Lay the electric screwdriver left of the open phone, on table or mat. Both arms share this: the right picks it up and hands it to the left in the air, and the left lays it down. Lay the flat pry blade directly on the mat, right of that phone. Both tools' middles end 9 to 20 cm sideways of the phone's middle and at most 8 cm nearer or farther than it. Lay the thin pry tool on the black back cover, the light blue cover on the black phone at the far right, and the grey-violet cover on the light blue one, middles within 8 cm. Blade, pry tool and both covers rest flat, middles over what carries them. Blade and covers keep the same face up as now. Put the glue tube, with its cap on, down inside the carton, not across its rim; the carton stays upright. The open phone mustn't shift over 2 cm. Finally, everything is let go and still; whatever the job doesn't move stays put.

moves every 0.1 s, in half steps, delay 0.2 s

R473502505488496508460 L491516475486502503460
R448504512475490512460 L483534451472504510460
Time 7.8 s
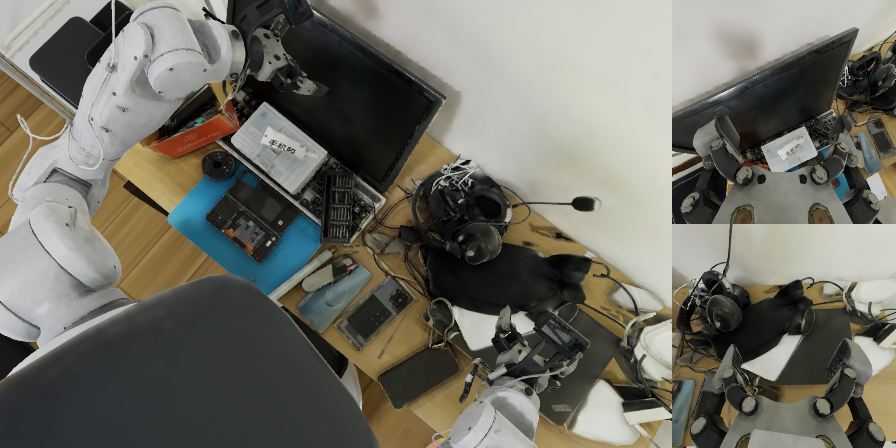C578 R592707250554557562576499435121e511703157 L495677360572561534543500410121e393681304

R460492517483490506460 L486526462479502508460e466472507
R461492516482492508460 L486526462479502505462e456464509
R447498513474490514460e556492525 L477540449472502510474
R460490517485490508470e582476491 L482530461478502509488
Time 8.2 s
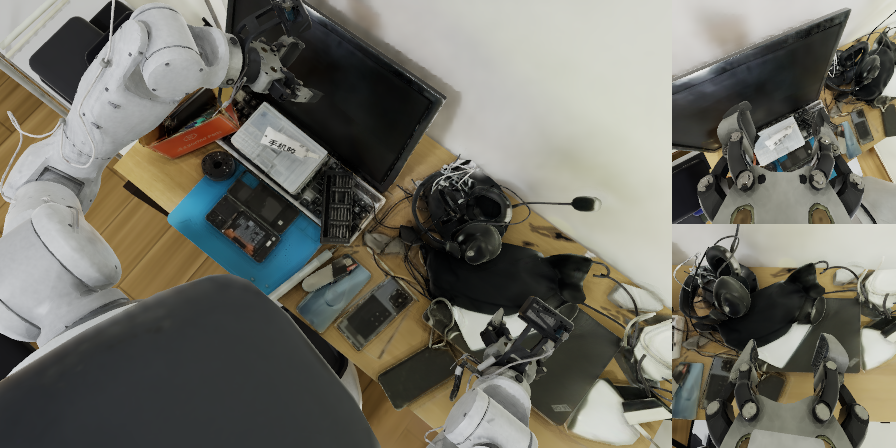C578 R582710251545571554579496439065e520702159 L492682351570569520541486410064e389678305

R462490514483490506486 L486526460479502508500e472472507
R449500510472488510500 L481534450472502510500e463464507
R474500498472490501500e668362478 L482532461479502511500
R479496499475490501500e617374518 L482532461478502509500
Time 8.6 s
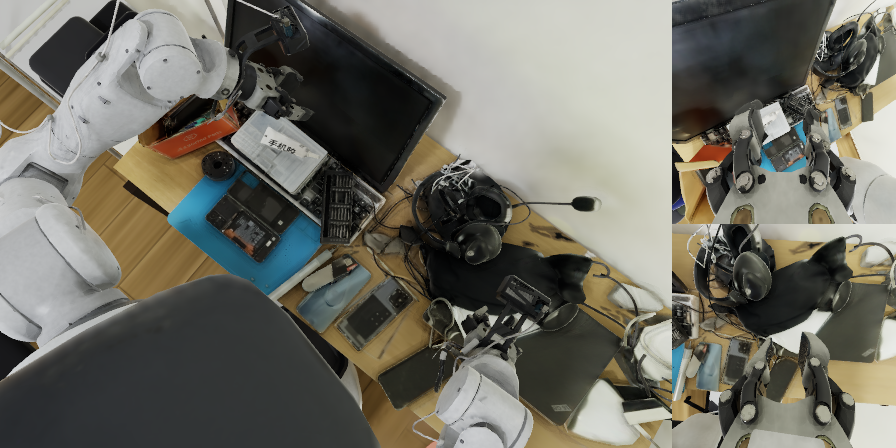C578 R571709255534581548583498444036e538693157 L489688343566575508540473413052e385674305

R454498512474488511500 L480536448471504508500e475474501
R475492509480492504500 L484530461478502507500e469462507
R472490512480492504500e550414555 L480534463479502511500
R450498513474490511500 L478538447471504511500
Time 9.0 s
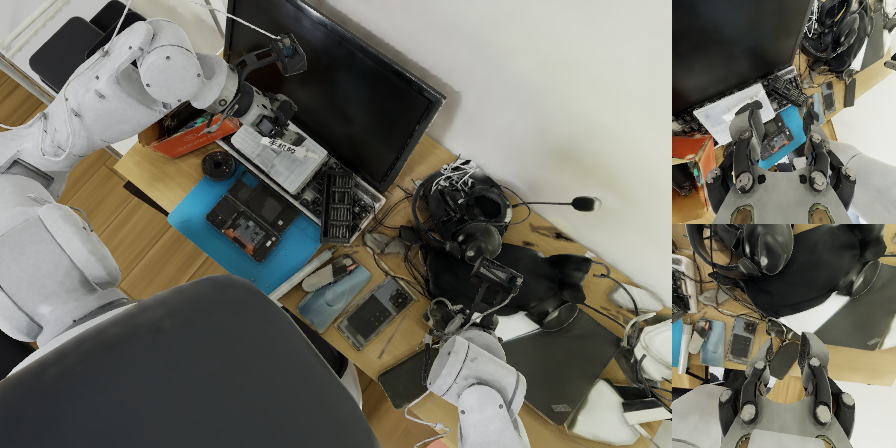C578 R562710256525591533587493452035e566666161 L485694333561578492541460418052e380669305

R471492514482490505500 L484530461476502508500e482472505
R468494514482492505500 L484530461478502507500e478462509
R448500512475490512500e516432577 L475540450472502512500
R464496513482490508500 L481532458478502509500
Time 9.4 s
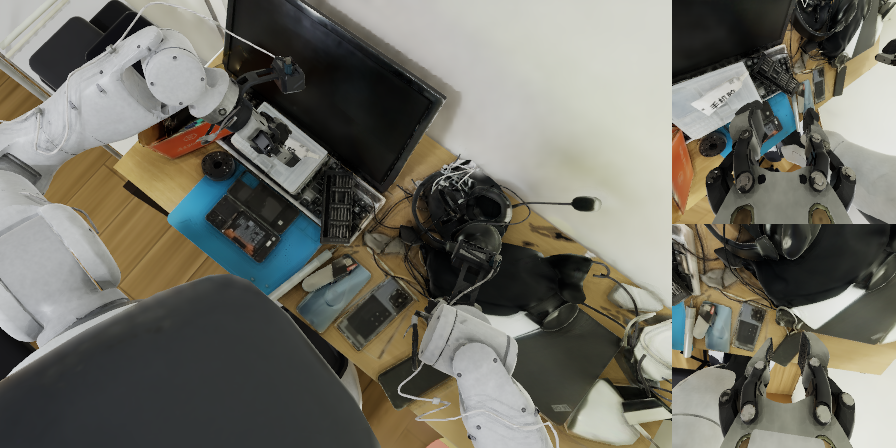C578 R554710257517596521590493458035e572654172 L483699324558579478541449425052e377666306

R468496514482492505500 L483530460478502507500e489474509
R448502512474490511500 L481536447471504508500e488466513
R461500513482492508500 L479534461478504509500
R462504514485496508500 L483530460478502509500
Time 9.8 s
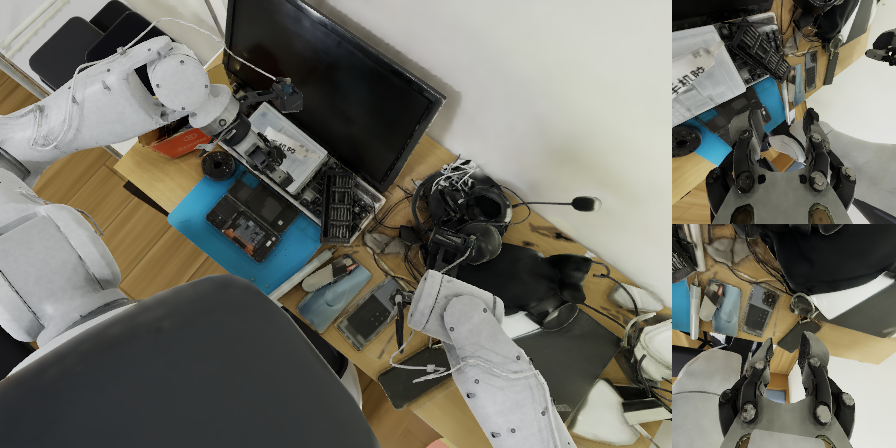C578 R544711259507600506594495465035e573644185 L479705315553576463543438434052e375661306

R444510511479498511500e481474567 L480534448471502511500e499484510
R457508512486498506500 L484528458476502508500e499476516
R461512513492502503500 L490516488493502505500
R444520511490506505500 L497504497
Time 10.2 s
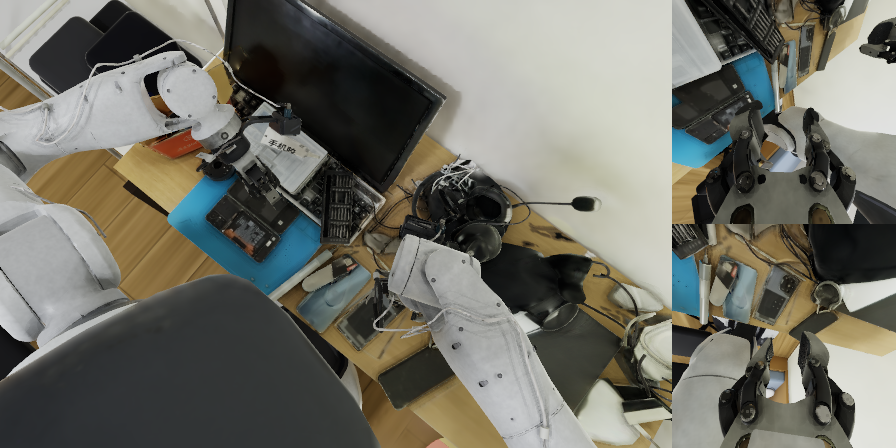C578 R533712261500600493595498469035e570639198 L476711306547571448546430445052e374659308

R444520508490504505500e479490546
R447524508494508503500e479464546 Le499474513
R449528510499512499500 Le499470516
R451528506497510497500 L496504499
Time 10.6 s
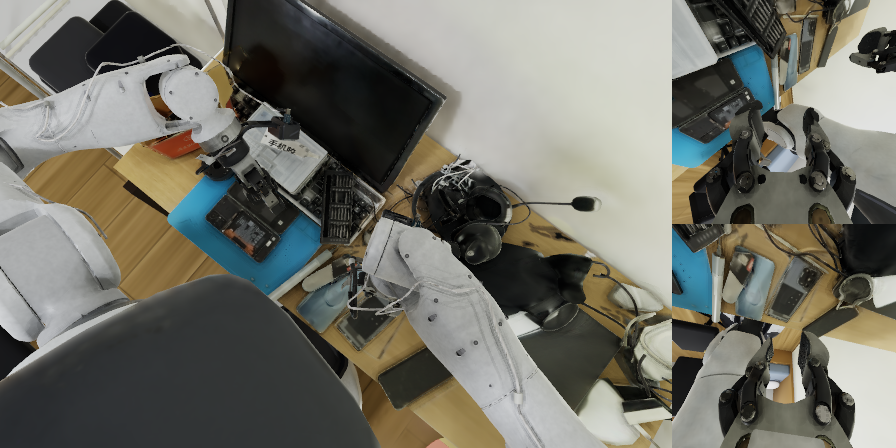C578 R522716263496599487594499465035e566637207 L475712305547571447546429447052e374656309

R455532507500516494500e446416562
R455536510502518491500
R452538508504518490500
R466524504503510494500 Le500478511
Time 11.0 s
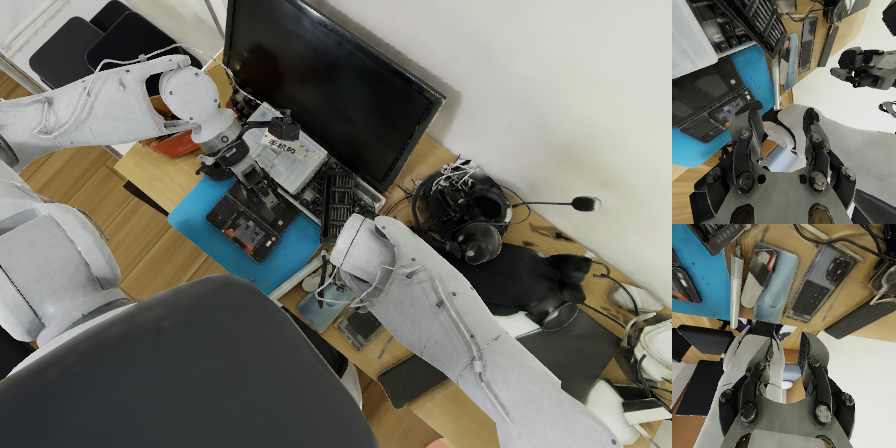C578 R510722265494599487589500454035e558624218 L475713304546571447546429446052e374654310

R465524503503510497500 Le500478511
R451534506506518497500e463502534
R439540504504518496500e458514540
R462528503501512496500
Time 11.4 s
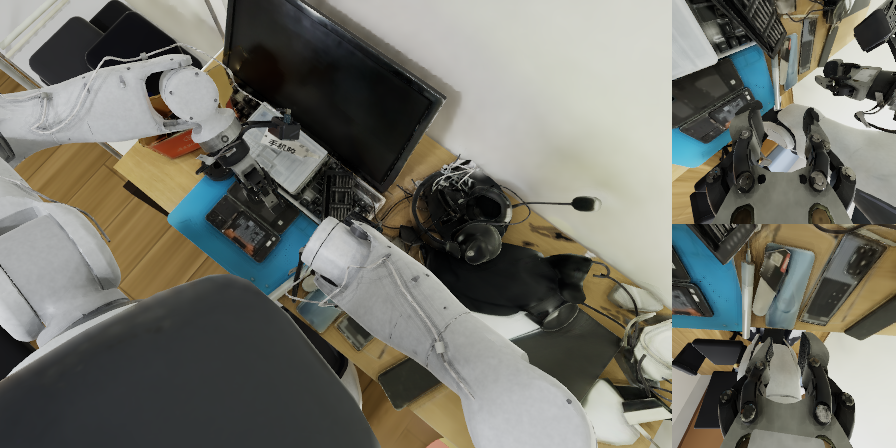C578 R499729267495600492582499442035e550622226 L475713305546571447546429446052e374651312

R459528503503512497500
R448536506506518497500e456514533
R435538503504518498500e442506539
R463526504503512494500 Le502488507
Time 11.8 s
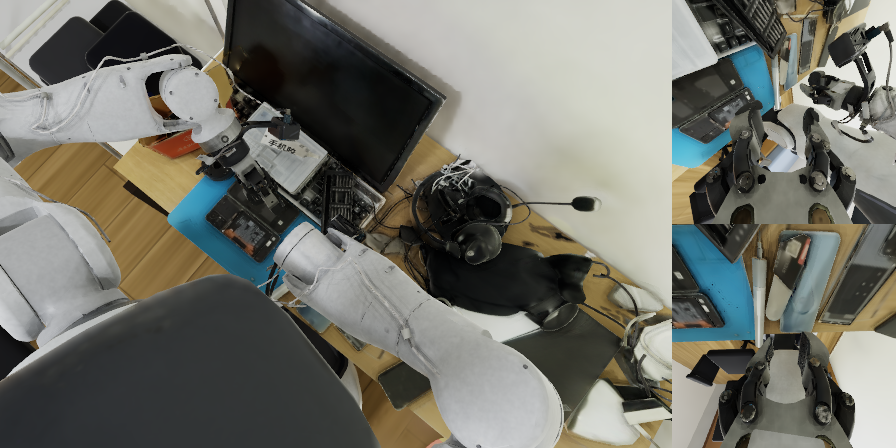C578 R492734268497600494575499434035e545625231 L475713305546571447546429446052e374651312

R469522504503510497500 Le502486507
R468524505504512498500
R469522501501510499500
R475516501501508499500
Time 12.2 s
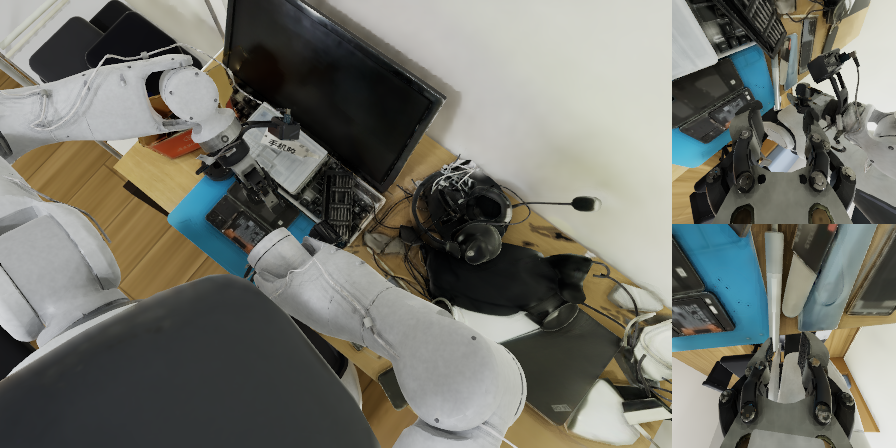C578 R482741269499600498567499426035e536628237 L475713305546571447546429446052e374649313

R479514502501506499500
R485512502501504499500
R487508502
R489508500501504499500e503522500
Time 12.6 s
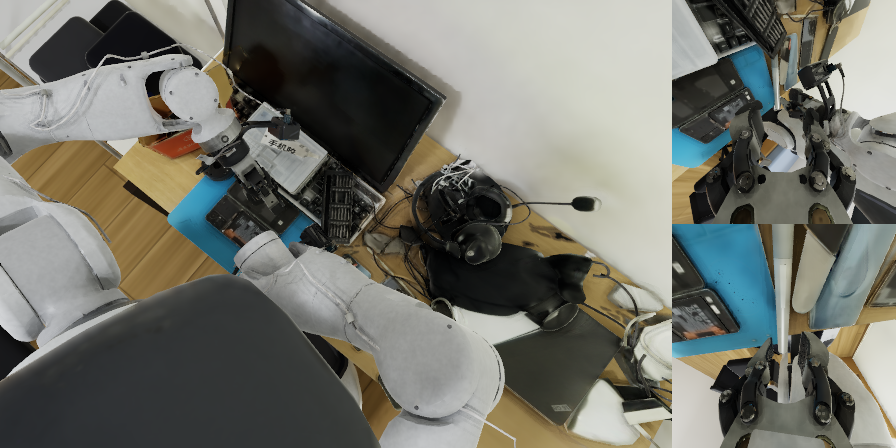C578 R477743270500600499564499423035e532631239 L475713305546571447546429446052e374649313

R489508500e504526498
R486506498500504503500
R487506502500504500500
R493504502
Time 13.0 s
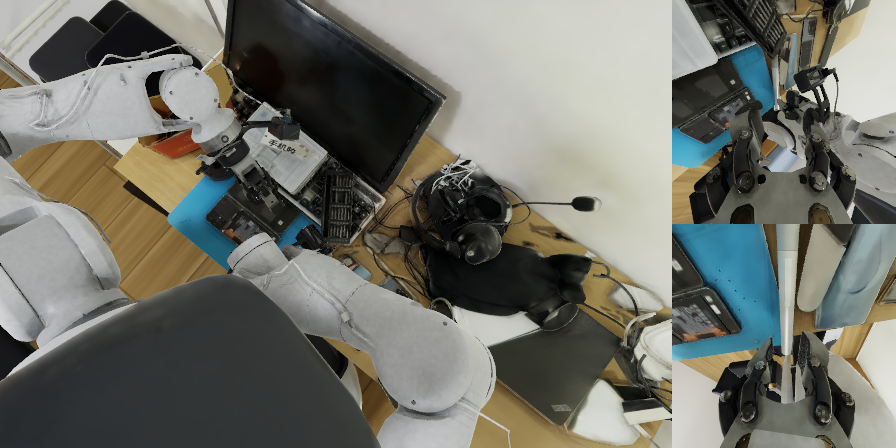C578 R476745270500600500562499422035e532634239 L475713305546571447546429446052e374649313

R497502500e506514497
Re510512495
hold
hold
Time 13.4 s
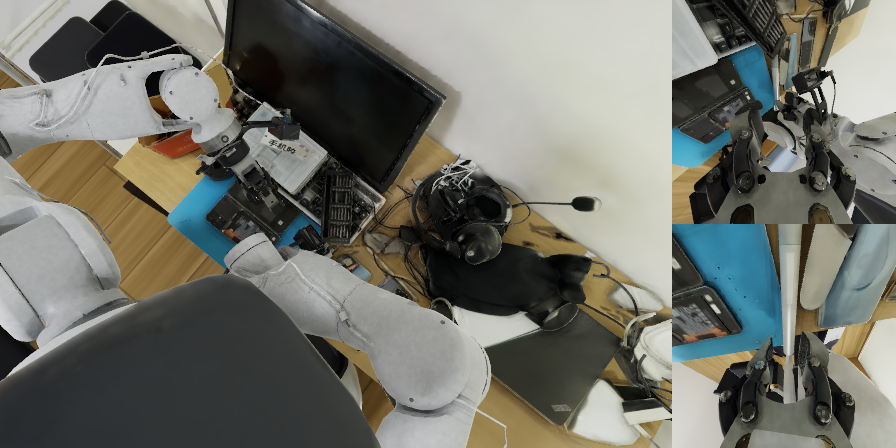C578 R475745270501600500561499421035e531636239 L475713305546571447546429446052e374649313

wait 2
R509518502
R517534502501496501500
R514532497
R504522496
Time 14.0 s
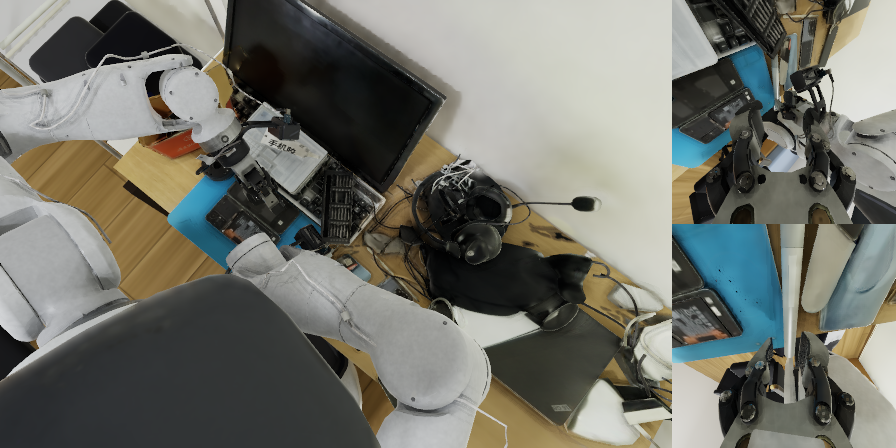C578 R476749270500600501563500422035e532638239 L475713305546571447546429446052e374649313

R499514499
R499512499e503520497
R499506499499500499465e504518496
R499502499499502501465
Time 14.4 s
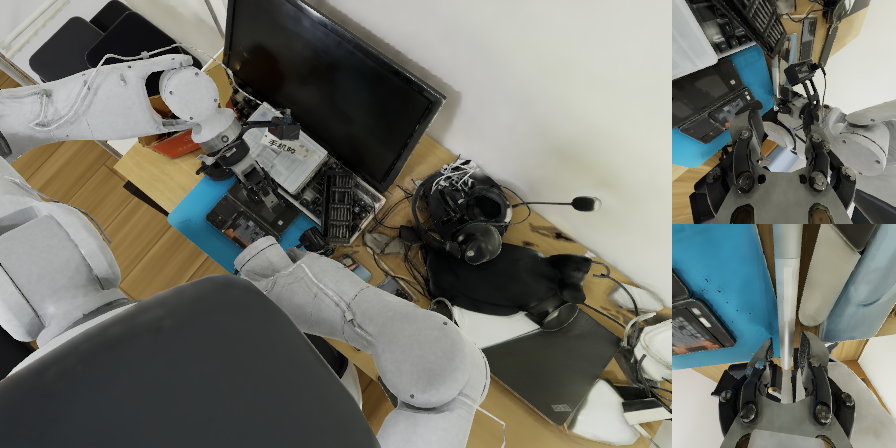C578 R477752270500600500563500422035e533640238 L475713305546571447546429446052e374649313

R499500499499502501478
R500502497500500500483
R499502499500500500483
R499500499500500500483
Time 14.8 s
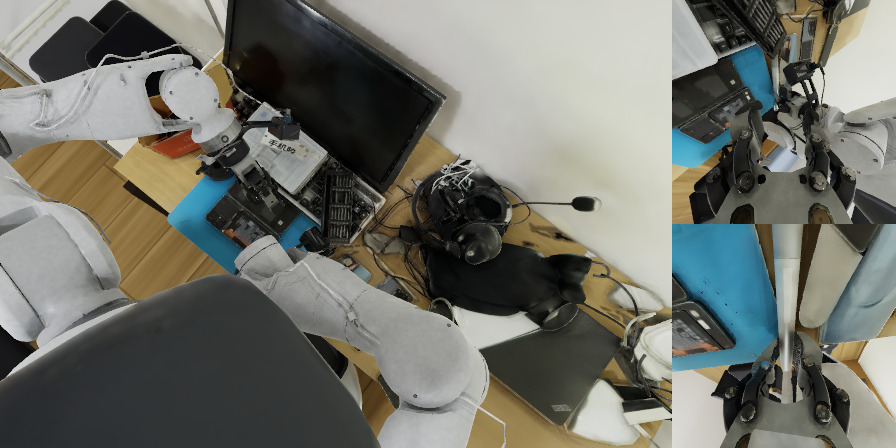C578 R477752270500600500562500422018e533642238 L475713305546571447546429446052e374649313

R482492487
R466482474
R462468476506498505490
R471460484512498508490
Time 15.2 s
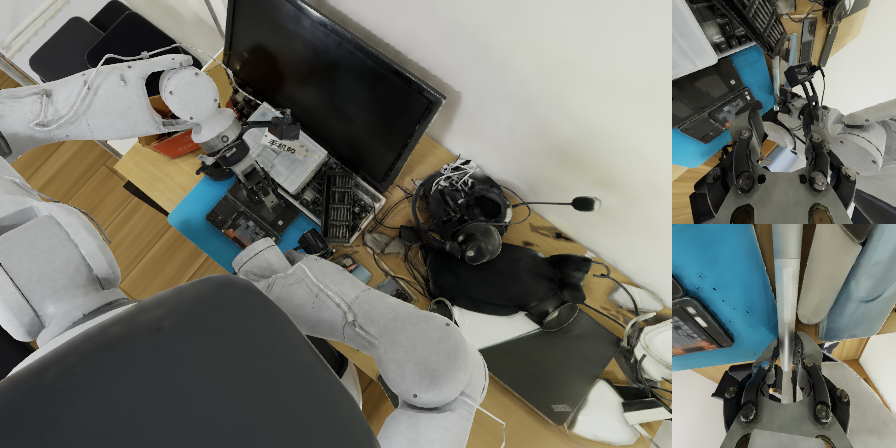C578 R475751268501600500562500421018e533642238 L475713305546571447546429446052e374649313

R486452492520500516490
R492444500528500523490e576498456
R502448513529498524490e581508447
R498456523529498527490
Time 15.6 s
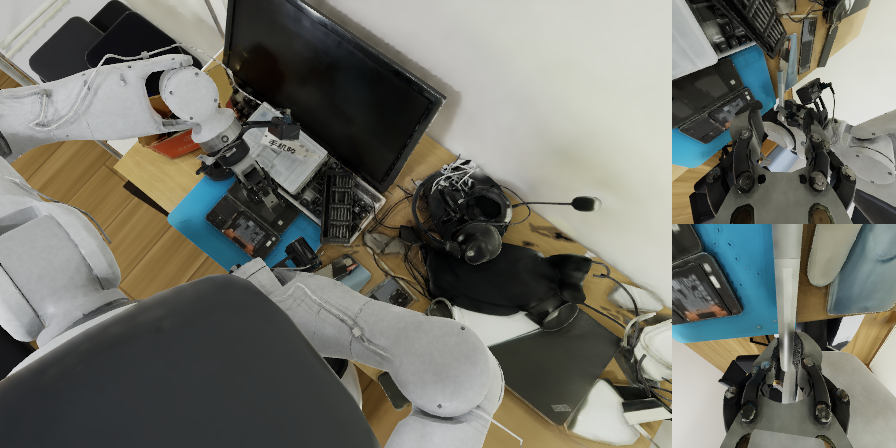C578 R470741266490598514562518423018e540639234 L475713305546571447546429446052e374649313

R500464535528498526490
R503470544529498524490
R507474545526500522490
R508480532521500519490
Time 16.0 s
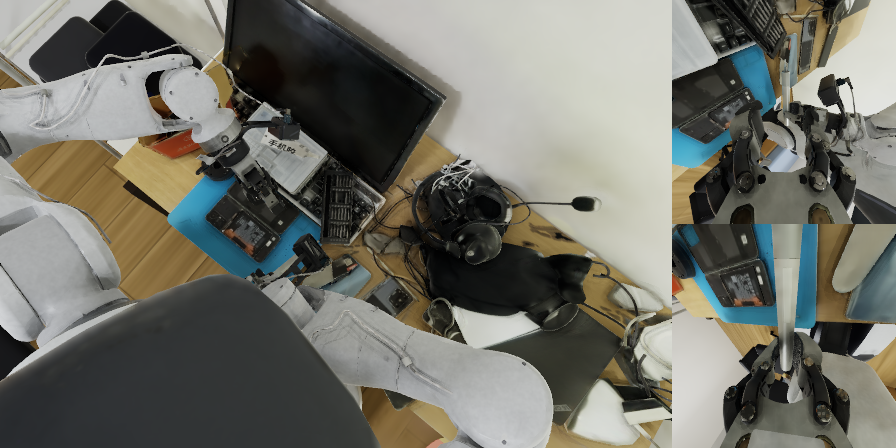C578 R468734273473591532558542430018e552640226 L475713305546571447546429446052e374649313

R505484527519500515490
R503492514510500507490
R503494511506498505490
R502490515509498508490e512514484
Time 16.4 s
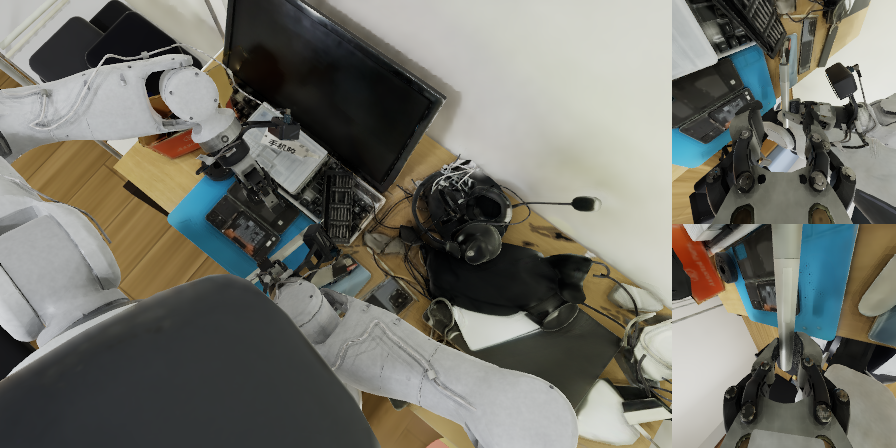C578 R469730280462581545552559438018e557641220 L475713305546571447546429446052e374649313

R508492518510500507490e512516481
R502492515509502508490
R502492515507500507490
R503492514507500507490
